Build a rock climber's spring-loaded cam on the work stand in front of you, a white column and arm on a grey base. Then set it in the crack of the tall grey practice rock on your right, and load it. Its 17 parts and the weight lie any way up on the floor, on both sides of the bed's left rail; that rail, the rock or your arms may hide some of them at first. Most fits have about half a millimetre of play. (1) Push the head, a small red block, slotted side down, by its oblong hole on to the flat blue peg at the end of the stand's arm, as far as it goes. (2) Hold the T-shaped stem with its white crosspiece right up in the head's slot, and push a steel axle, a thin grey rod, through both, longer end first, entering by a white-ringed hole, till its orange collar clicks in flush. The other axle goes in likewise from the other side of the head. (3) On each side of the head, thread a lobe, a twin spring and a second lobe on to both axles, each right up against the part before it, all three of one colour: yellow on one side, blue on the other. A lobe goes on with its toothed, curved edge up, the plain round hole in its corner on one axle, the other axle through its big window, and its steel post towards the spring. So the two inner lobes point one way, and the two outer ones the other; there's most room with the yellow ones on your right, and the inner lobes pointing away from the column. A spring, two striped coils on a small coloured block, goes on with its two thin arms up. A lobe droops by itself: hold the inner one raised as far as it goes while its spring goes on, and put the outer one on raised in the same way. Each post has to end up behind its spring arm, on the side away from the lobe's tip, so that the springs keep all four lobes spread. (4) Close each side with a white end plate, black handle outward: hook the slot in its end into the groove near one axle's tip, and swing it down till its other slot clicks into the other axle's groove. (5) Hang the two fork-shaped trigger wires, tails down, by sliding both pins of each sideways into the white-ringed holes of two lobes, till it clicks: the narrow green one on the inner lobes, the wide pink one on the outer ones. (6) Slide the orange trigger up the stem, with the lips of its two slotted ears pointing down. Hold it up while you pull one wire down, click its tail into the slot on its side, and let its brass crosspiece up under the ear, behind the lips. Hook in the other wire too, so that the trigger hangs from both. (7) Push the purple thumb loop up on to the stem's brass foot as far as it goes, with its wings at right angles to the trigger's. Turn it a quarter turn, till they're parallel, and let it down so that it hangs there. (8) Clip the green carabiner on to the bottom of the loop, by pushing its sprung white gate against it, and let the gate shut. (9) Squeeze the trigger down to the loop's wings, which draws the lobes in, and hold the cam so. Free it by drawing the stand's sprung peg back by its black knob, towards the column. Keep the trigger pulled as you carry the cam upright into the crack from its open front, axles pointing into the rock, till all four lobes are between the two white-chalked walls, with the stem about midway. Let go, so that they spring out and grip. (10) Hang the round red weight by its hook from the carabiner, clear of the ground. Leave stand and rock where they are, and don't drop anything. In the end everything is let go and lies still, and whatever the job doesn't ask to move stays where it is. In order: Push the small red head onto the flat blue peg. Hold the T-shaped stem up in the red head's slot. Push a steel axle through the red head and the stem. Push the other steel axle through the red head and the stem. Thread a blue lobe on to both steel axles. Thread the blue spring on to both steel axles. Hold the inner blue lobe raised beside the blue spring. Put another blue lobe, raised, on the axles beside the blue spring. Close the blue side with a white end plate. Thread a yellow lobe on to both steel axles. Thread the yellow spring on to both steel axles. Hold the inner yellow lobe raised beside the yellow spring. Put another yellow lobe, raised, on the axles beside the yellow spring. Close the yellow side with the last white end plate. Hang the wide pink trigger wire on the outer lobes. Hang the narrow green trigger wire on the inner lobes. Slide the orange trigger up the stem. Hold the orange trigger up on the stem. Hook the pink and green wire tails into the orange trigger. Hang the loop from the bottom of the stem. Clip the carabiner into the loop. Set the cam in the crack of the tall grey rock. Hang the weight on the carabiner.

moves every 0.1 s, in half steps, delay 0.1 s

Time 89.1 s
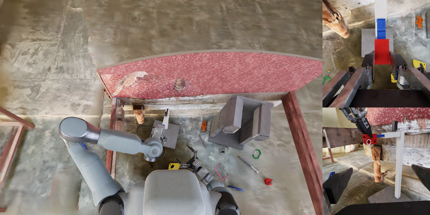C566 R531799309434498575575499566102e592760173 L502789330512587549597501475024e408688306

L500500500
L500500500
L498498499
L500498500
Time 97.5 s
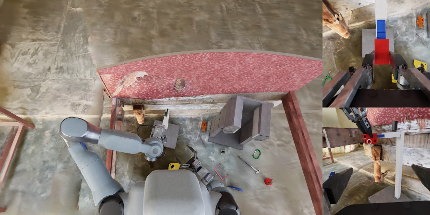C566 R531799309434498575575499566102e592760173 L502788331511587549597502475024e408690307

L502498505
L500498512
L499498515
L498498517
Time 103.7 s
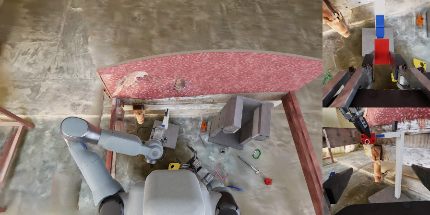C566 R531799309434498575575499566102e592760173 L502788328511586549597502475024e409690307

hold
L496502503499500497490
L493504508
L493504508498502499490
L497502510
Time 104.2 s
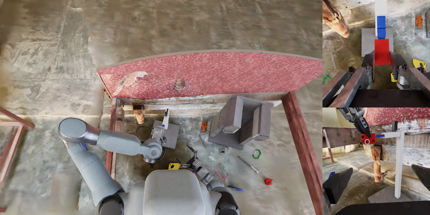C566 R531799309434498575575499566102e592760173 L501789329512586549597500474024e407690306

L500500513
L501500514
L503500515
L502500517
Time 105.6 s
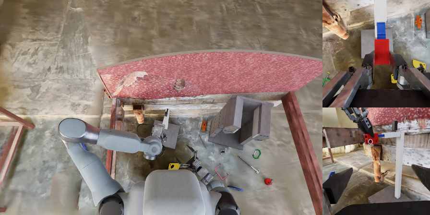C566 R531799309434498575575499566102e592760173 L502789332513587548596500473024e407690306

L497500519
L495500518
L494500519
L500500500500500500490
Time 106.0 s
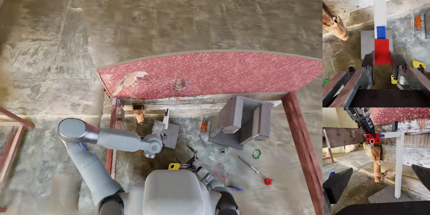C566 R531799309434498575575499566102e592760173 L503789334514587548596500472024e407690305

L500500500
hold
L500500504
L500500504
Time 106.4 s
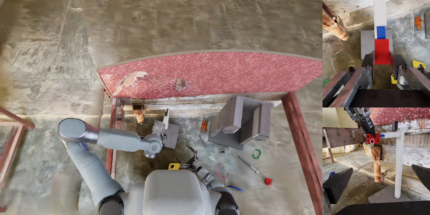C566 R531799309434498575575499566102e592760173 L503789334514587548596500472024e407690305

L497500510
L496500516
L496500520501498503490
L495500522
L492500523503496504490
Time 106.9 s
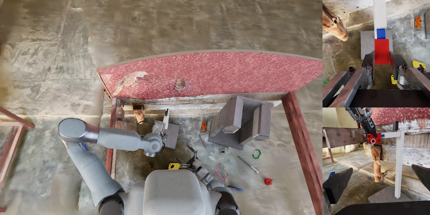C566 R531799309434498575575499566102e592760173 L503789335514587547596500472024e407690306

L491500525503496504490
L500500500500500500490
L500500500
hold
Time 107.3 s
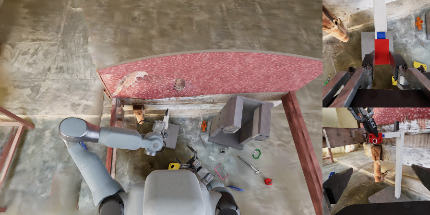C566 R531799309434498575575499566102e592760173 L503789336513587548596501472024e408689306

L498498504
L499498502
L497496501
L498496499
L499496502
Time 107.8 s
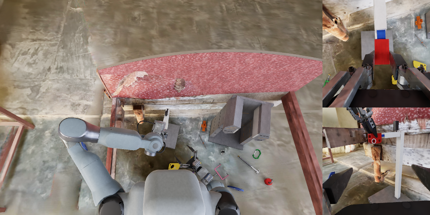C566 R531799309434498575575499566102e592760173 L503789335513587547596501472024e407689306

L500496504
L498496512504498502490
L495496518
L493496521504496505490
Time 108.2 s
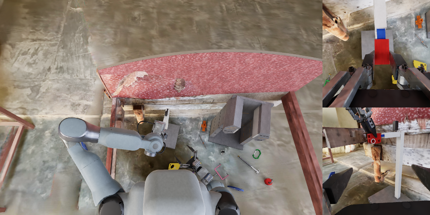C566 R531799309434498575575499566102e592760173 L503789335513587547596501472024e408689306

L492496527504496505490
L500500500500500500490
L500500500
hold
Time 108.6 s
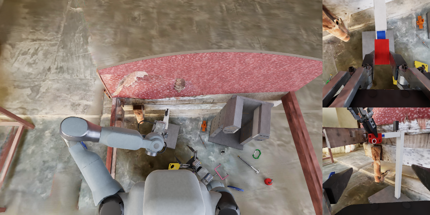C566 R531799309434498575575499566102e592760173 L503789335512587548596502472024e409689307

L499500506
L499500506
L496500511503498504490
L493500517503496504490
L491498520504496505490
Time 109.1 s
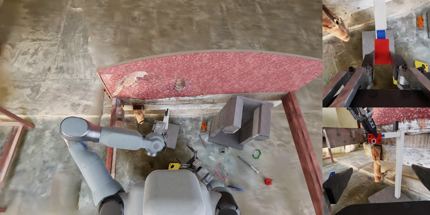C566 R531799309434498575575499566102e592760173 L503789335511587548596503472024e409689307

L490500522503496506490
L500500500500500500490
L500500500500500500490
hold
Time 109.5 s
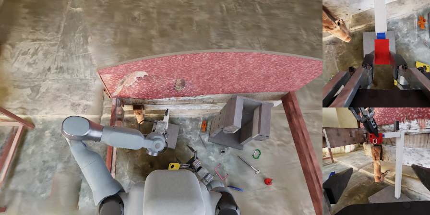C566 R531799309434498575575499566102e592760173 L503789336510587548596504472024e410689308

L498498504
L499498502
L497496501
hold
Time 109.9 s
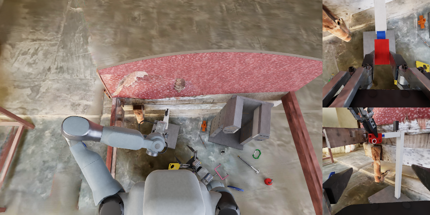C566 R531799309434498575575499566102e592760173 L503789336510587548596504472024e410689308

L500498504
L498498499
L496498491501498498490
L494498485
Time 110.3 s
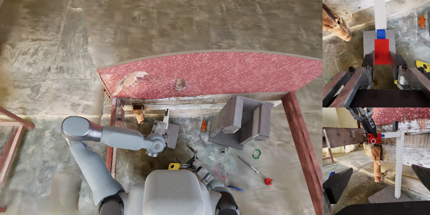C566 R531799309434498575575499566102e592760173 L503789334510587548596504472024e410689307

L492498485502498496490
L494498490
L494498490
L494498490
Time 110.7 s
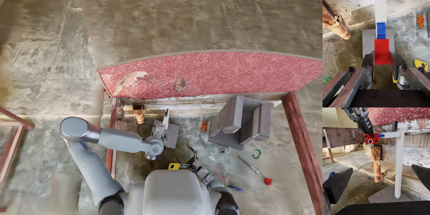C566 R531799309434498575575499566102e592760173 L502789332511587548596503473024e409689307

L494498490501498498490
L494498490
L495500488
L495500488499500497490
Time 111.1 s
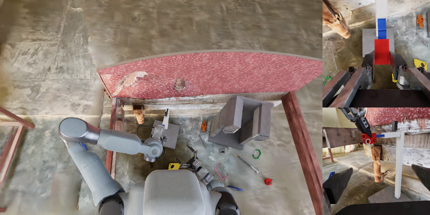C566 R531799309434498575575499566102e592760173 L501788330511586549597502474024e408689306

L498502492
L497502496
hold
hold
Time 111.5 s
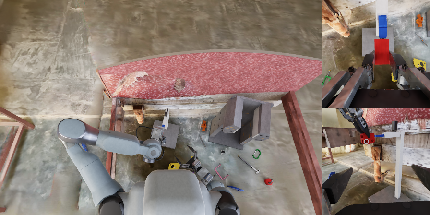C566 R531799309434498575575499566102e592760173 L501788329512587549597501474024e407690305

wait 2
L504500502
L508500507499500502490
L509500509
L507498513
L503500511
L505500512
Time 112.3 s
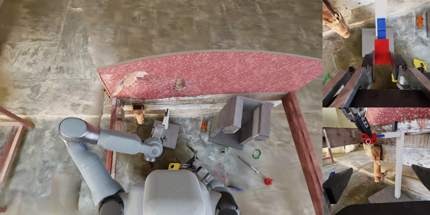C566 R531799309434498575575499566102e592760173 L502788330512587548597501474024e408689306

L504500514
L505498516
L504498514
L504498514
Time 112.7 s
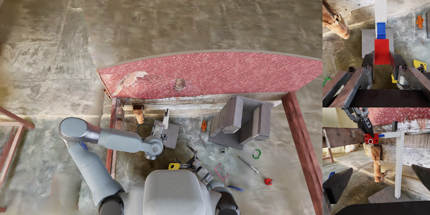C566 R531799309434498575575499566102e592760173 L502789332512587548597501474024e408689306

L506498515
L504498514
L503498515
L505498516
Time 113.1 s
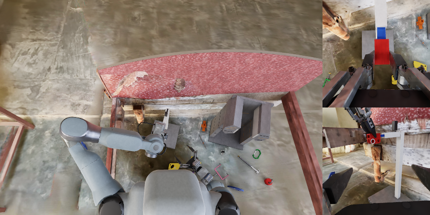C566 R531799309434498575575499566102e592760173 L503789334512587548597501474024e409689307

L505498516
L505498516
L505498516
L500500500
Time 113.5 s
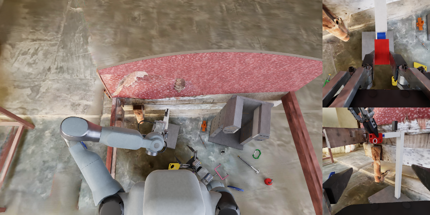C566 R531799309434498575575499566102e592760173 L503789336512587548596501474024e409689307

L500500500
hold
hold
hold
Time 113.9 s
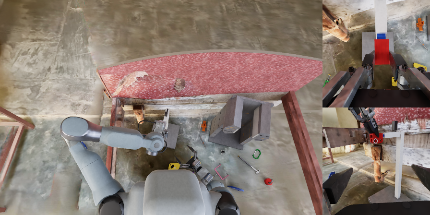C566 R531799309434498575575499566102e592760173 L503789337512587548597501474024e409689307

L499500506
L500500512
L499500515
L498500512
L498500508
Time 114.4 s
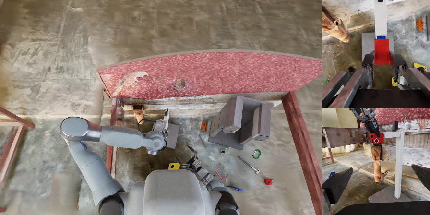C566 R531799309434498575575499566102e592760173 L504789338512587548596501473024e409689307

L497500505
L497500505
L497500505
L497500505
L497500505
L497500505
L495500509501500503490
L493500512502498505490
L493500510
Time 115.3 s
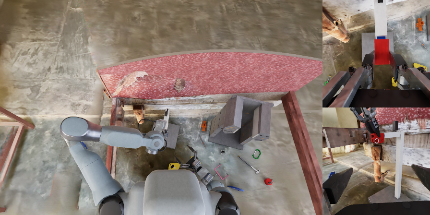C566 R531799309434498575575499566102e592760173 L504789338512587548596502473024e409689307

L493500508
L493498508500498496490
L493498508499498493490
L500500500500500500490
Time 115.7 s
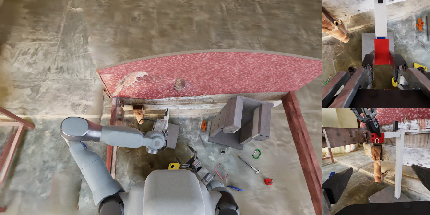C566 R531799309434498575575499566102e592760173 L504789338512587548596501473024e409689307

L500500500500500500490
L500498500
hold
hold
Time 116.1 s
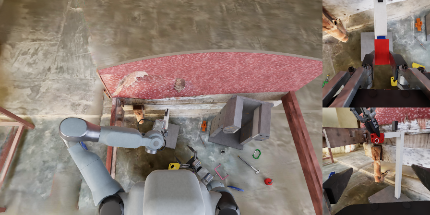C566 R531799309434498575575499566102e592760173 L504789338513587547596500473024e408690306

hold
L497498505503498506490
L493498510505498512490
L500500500500500500490
L500500500500500500490
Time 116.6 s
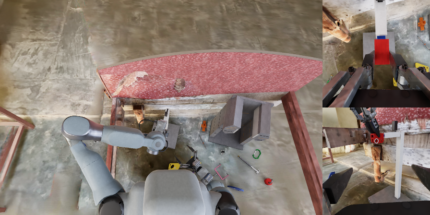C566 R531799309434498575575499566102e592760173 L504789338510587548596504473024e411689308

hold
hold
hold
L498500504
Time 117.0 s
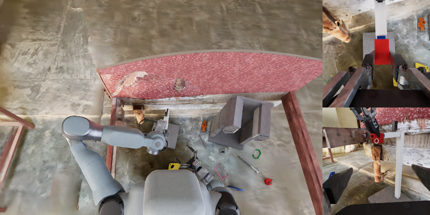C566 R531799309434498575575499566102e592760173 L504789338510587548596503473024e411689308

L499500506
L500500509
L499500511
L500500500
L500500500
hold
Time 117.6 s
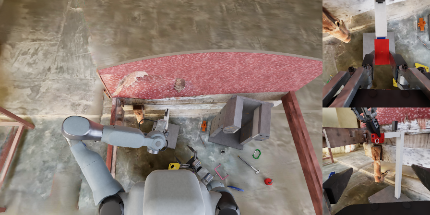C566 R531799309434498575575499566102e592760173 L504789338510587548596503473024e411689308

hold
hold
L498500492
L495500484
L495500477499500497490
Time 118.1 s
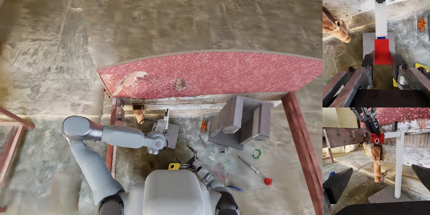C566 R531799309434498575575499566102e592760173 L504789338510587548596504474024e411689308

L495498477
L495498477
L495498477
L495498479
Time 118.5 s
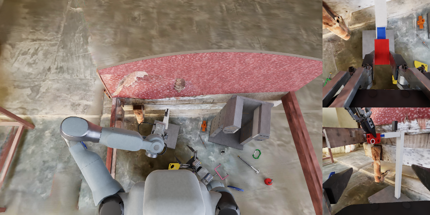C566 R531799309434498575575499566102e592760173 L503789333511587548596502474024e409689307

L496498482
L497498485
L498498487501500498490
L496498486e488506493
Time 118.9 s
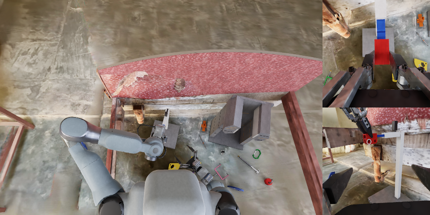C566 R531799309434498575575499566102e592760173 L502788330511587548596502474024e408689307

L495500484
L500500488
L503498495
hold
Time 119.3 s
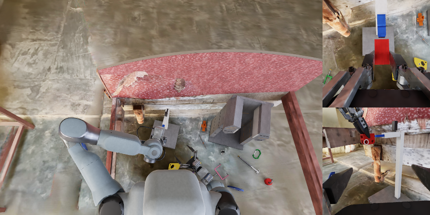C566 R531799309434498575575499566102e592760173 L501788328511587548596502474024e407690306

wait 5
L501504503499500497490
L502506508
L501506510499500497490
L500504512
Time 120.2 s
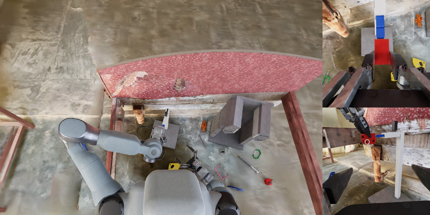C566 R531799309434498575575499566102e592760173 L502788329513587548596500474024e407691306

L500504512
L501502514
L501502514
L500500500
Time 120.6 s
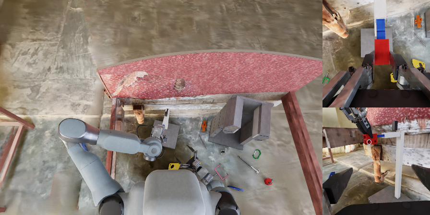C566 R531799309434498575575499566102e592760173 L502789331513587548596500474024e406691306

L500500500
L500500500
L499498502
L500496500
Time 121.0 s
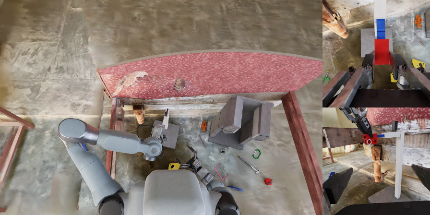C566 R531799309434498575575499566102e592760173 L502789330513587548597500474024e406691306

L498496499
hold
hold
L499498506
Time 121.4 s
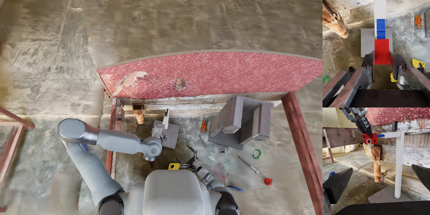C566 R531799309434498575575499566102e592760173 L502788330513587548597500474024e406691305

L500498512
L500498513
L500498516
L498498520
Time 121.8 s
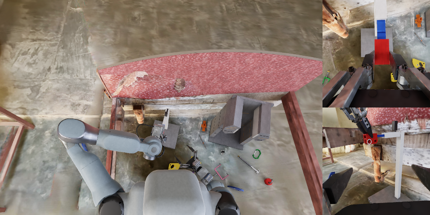C566 R531799309434498575575499566102e592760173 L502789331513587547596500473024e406691305

L498498520
L497498521
L497498523
L497498523
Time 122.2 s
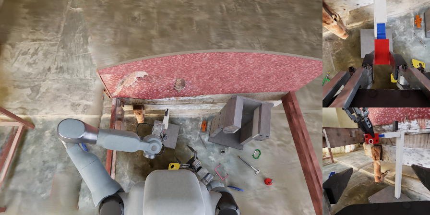C566 R531799309434498575575499566102e592760173 L502789333514587547596499473024e406690305

L500500500500500500490
L500500500
hold
L500500504
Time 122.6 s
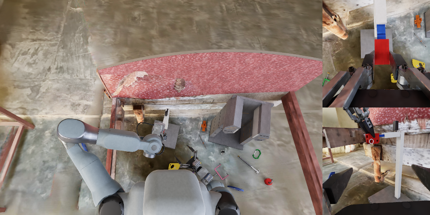C566 R531799309434498575575499566102e592760173 L502789333514587547596500472024e406690305

L500500504
L499500511
L498500517
L497500521501498503490
L497500523
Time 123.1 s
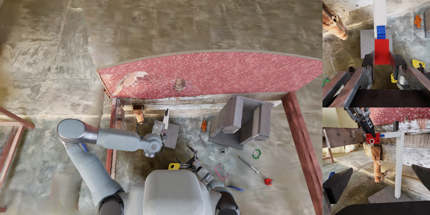C566 R531799309434498575575499566102e592760173 L502788333514587546596499472024e406690305

L494500524503496504490
L493500526504496502490
L500500500500500500490
L500500500
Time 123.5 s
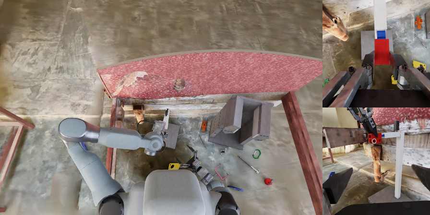C566 R531799309434498575575499566102e592760173 L503789335513587547596500472024e407690306

hold
L498498504
L498498504
L498498504
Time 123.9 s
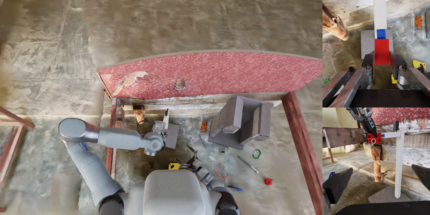C566 R531799309434498575575499566102e592760173 L503788335513588546596500472024e407690306

L498498504
L497498510502498501490
L495498518504498502490
L493498521504496505490
L491498525504496505490
L487496527504496505490
L500500500500500500490
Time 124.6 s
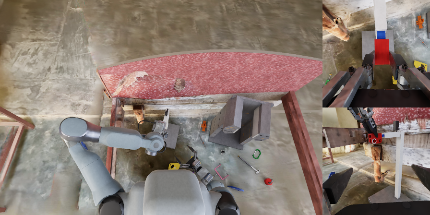C566 R531799309434498575575499566102e592760173 L503789336512587547596502472024e408690307

L500500500
hold
L499500506
L499500506
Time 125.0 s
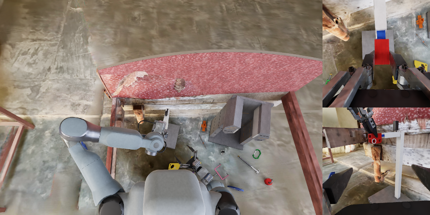C566 R531799309434498575575499566102e592760173 L503789335512588547596502472024e408690307

L496500511502498501490
L493498517503498504490
L491498520504496505490
L488498523504496505490
L500500500500500500490
L500500500
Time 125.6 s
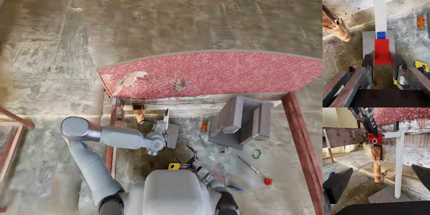C566 R531799309434498575575499566102e592760173 L503789336511587547596503472024e409689307

hold
L498500504
L498500504
L497500496
L495500488
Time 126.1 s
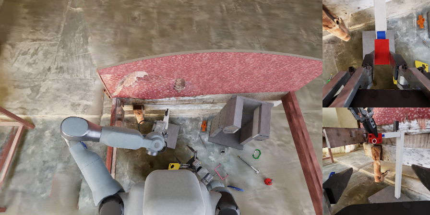C566 R531799309434498575575499566102e592760173 L503789336511588547596503472024e409690307

L495502484501498498490
L495502484
L495502488
L497502489501498498490
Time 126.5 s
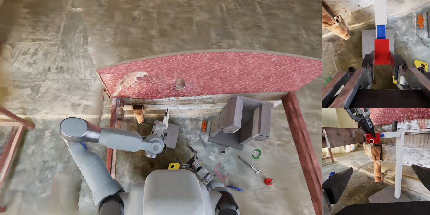C566 R531799309434498575575499566102e592760173 L502788333511587548596502473024e408690307

L495502488
L496502486
L496502486
L496502486
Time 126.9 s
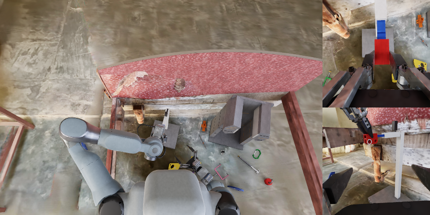C566 R531799309434498575575499566102e592760173 L502789331512587548596502474024e408690306

L494502485498500499490
L496502491
L497502496
hold
